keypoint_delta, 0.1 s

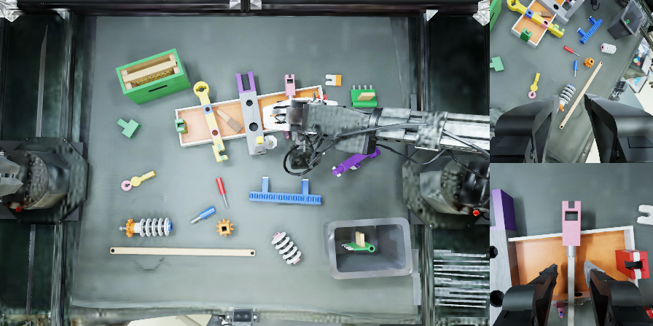R 106 685 177, -3 96 29, 100 1 7, 32. L -316 396 12, 68 73 -1, 52 -49 -70, 26. Camera 717, 0 100 7, 100 0 0

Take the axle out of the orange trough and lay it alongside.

R501502500495501500504500501 L500500500502498497498502503
